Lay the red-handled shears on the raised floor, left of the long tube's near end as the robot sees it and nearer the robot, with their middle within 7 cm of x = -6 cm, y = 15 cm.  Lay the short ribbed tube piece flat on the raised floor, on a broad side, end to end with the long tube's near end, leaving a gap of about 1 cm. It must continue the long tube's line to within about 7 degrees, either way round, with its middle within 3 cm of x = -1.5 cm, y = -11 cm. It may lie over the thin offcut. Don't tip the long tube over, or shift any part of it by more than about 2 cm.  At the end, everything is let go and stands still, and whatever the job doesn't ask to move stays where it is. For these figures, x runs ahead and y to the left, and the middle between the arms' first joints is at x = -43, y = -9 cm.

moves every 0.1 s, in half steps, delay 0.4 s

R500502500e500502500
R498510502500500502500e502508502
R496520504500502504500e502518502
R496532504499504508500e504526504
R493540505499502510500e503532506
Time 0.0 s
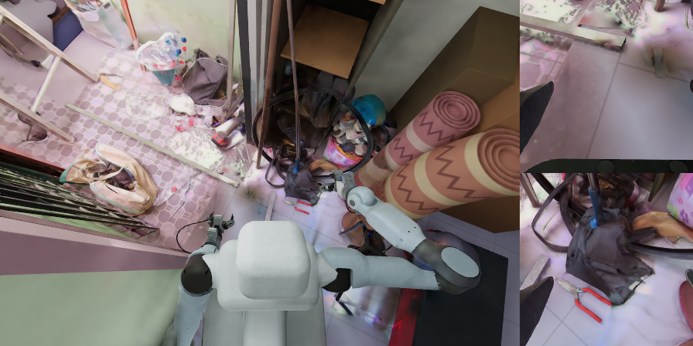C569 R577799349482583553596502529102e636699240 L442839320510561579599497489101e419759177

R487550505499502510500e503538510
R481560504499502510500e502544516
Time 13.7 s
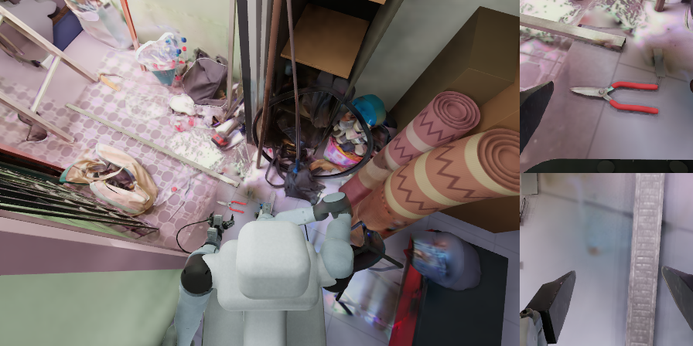C569 R500878319501595531599504484071e579764304 L442839320510561579599497489101e419759177

hold
hold
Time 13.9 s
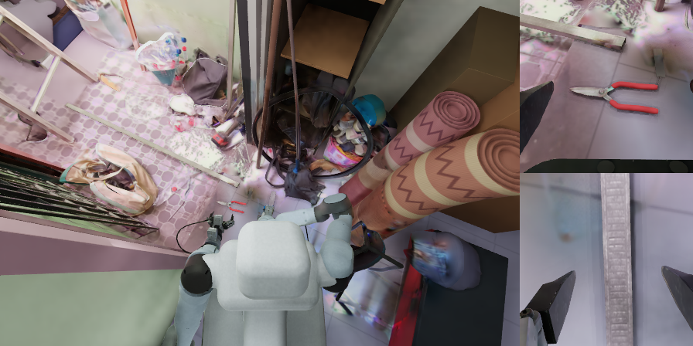C569 R504878315506596528597501478071e580765303 L442839320510561579599497489101e419759177

R502528502500500500493
R504556504500500500493
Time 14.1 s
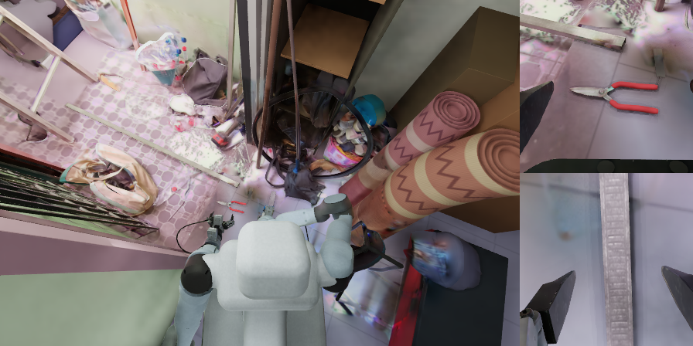C569 R504878314506596528597501478071e580765303 L442839320510561579599497489101e419759177

R506566501498500498490
R506560499498500498494
R504544498
R504532498
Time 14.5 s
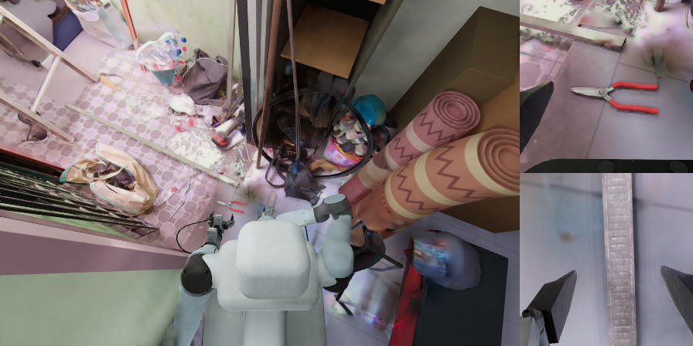C569 R504883315505596528597502478065e579767302 L442839320510561579599497489101e419759177

R500516498500500500460
R500506498500500500460
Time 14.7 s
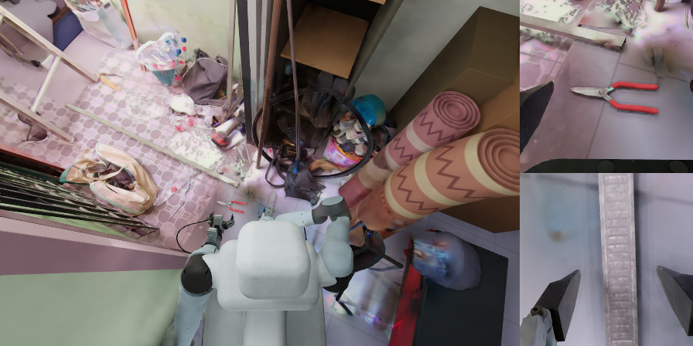C569 R504888315505596528597501478062e577769301 L442839320510561579599497489101e419759177

R500502500500500500460
R500500500500500500470
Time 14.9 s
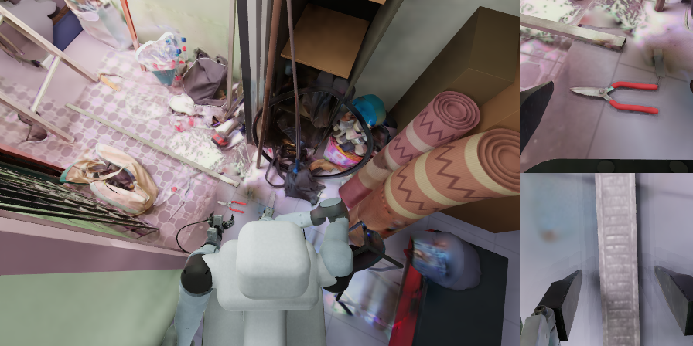C569 R504892315506596527597501478060e576770300 L442839320510561579599497489101e419759177

R500500500500500500470
R500500500500500500470
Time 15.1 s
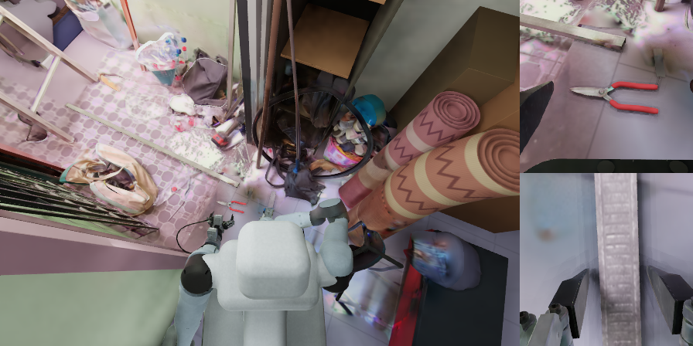C569 R504893315505596527597501478032e576771300 L442839320510561579599497489101e419759177

R500486500
R500472500
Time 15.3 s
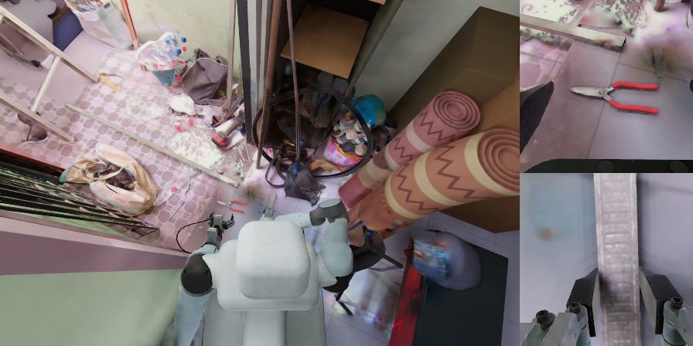C569 R504893315505596527597501478032e576771300 L442839320510561579599497489101e419759177

R497458512
R496450520
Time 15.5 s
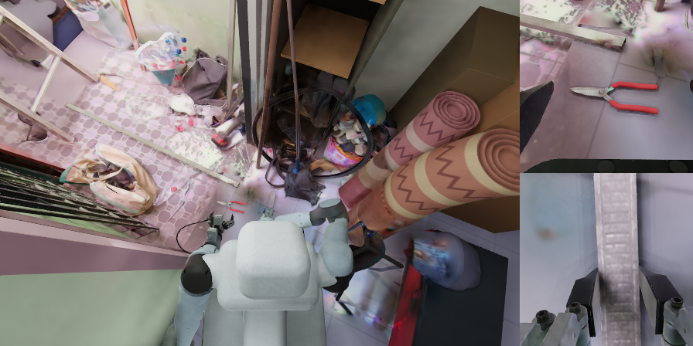C569 R504893315505596527597501478032e576771300 L442839320510561579599497489101e419759177

R494466517
R495486507
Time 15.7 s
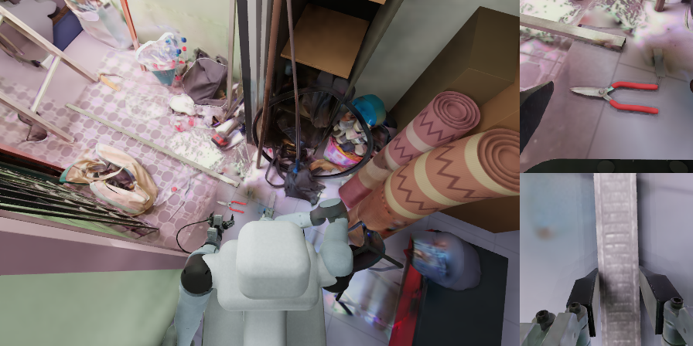C569 R505891315506596527597500477032e576770300 L442839320510561579599497489101e419759177

R498496500
R498496500
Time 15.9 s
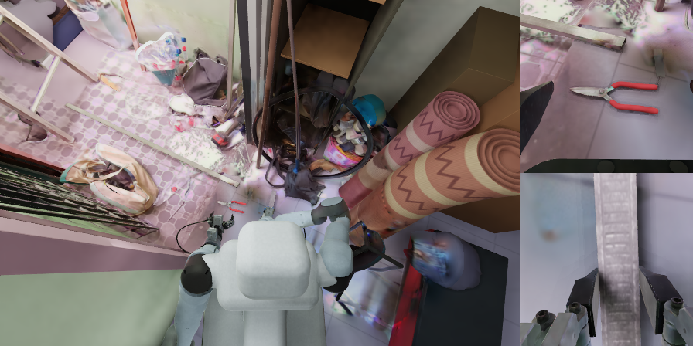C569 R505886316506596527597500477032e578768301 L442839320510561579599497489101e419759177

hold
hold
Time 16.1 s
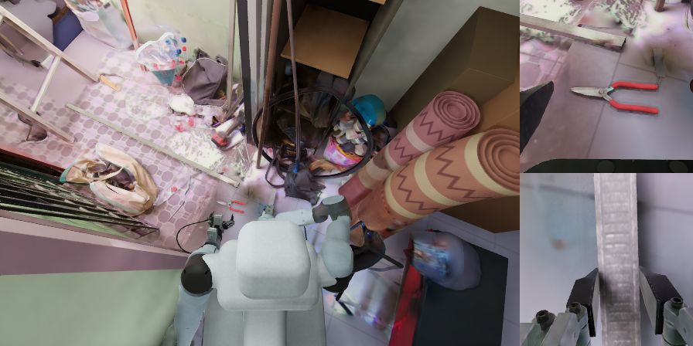C569 R505885317506596527597501477032e578767302 L442839320510561579599497489101e419759177

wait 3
R500500504500484500490
R499500508502468500490
R502498516502462500490
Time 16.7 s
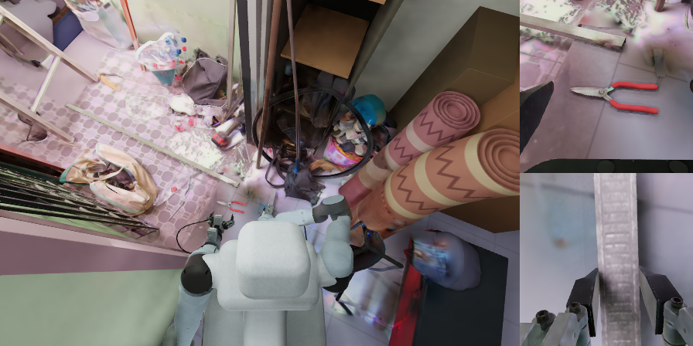C569 R504884317505596527597501478032e579767303 L442839320510561579599497489101e419759177

R500498516500460498490
R501498526502462498490
R499500528500462500490
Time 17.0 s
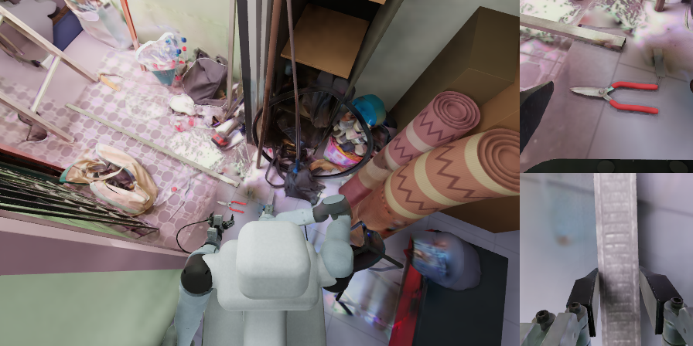C569 R504884317503596528599501486032e579766303 L442839320510561579599497489101e419759177

R502500534500462500490
R505498543502462498490
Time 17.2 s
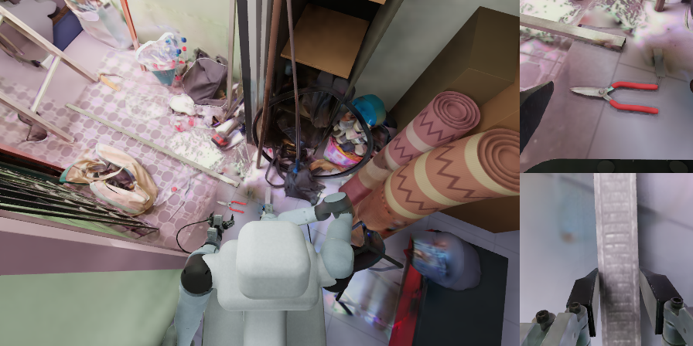C569 R504884319499596528600501500032e580763305 L442839320510561579599497489101e419759177

R507500545502462498490
R505502545502462500490
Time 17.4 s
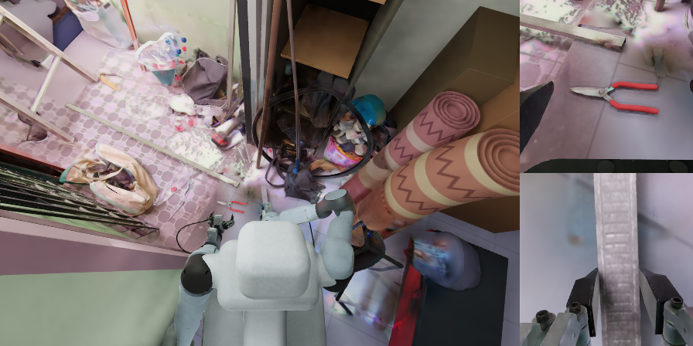C569 R503884321495596527599501515032e581760308 L442839320510561579599497489101e419759177

R505502547502462498490
R507502547502462498490
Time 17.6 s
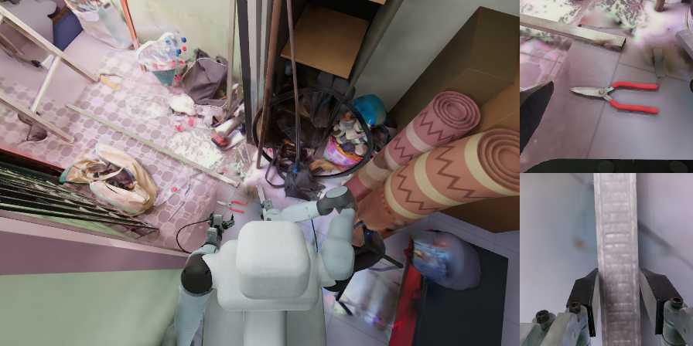C569 R503884325490596526595501532032e581755311 L442839320510561579599497489101e419759177

R502500551502462498490
R506500551500462498490
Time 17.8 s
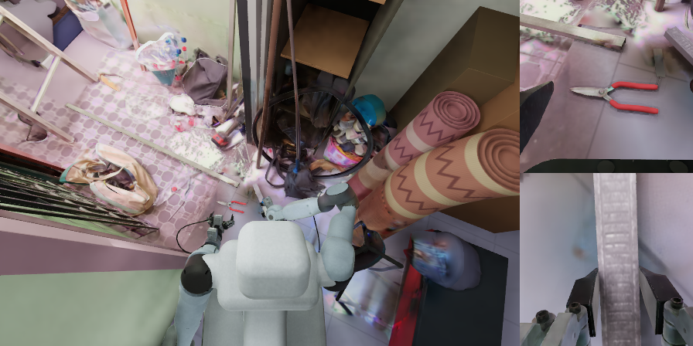C569 R502884328486596525590502543032e581752312 L442839320510561579599497489101e419759177

R502500551502462498490
R506502551502464498490
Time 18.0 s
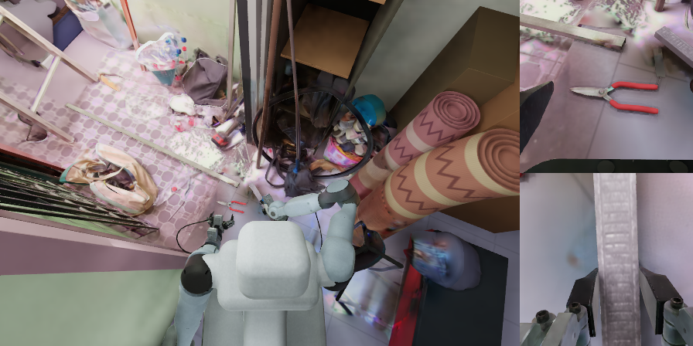C569 R502884333482596522581502558032e581748315 L442839320510561579599497489101e419759177

R505506545500464498490
R507508545502462498490
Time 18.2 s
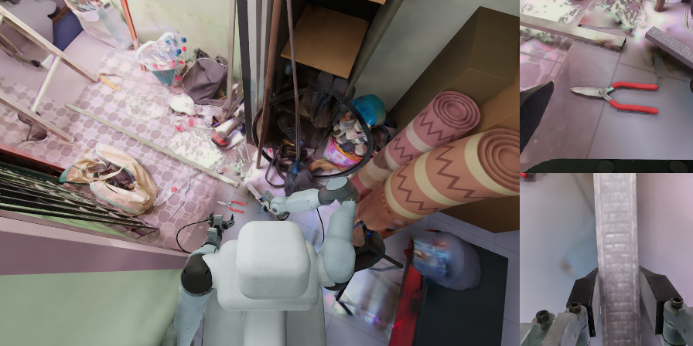C569 R501884337479596519572502570032e579744318 L442839320510561579599497489101e419759177

R506520537502474498490
R507530529502486498490
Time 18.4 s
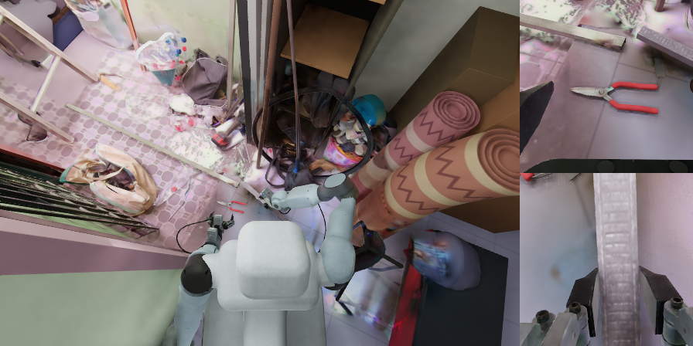C569 R501884342476596516561502579032e577741320 L442839320510561579599497489101e419759177

R504536515502492498490e491532491
R506538505e498538486
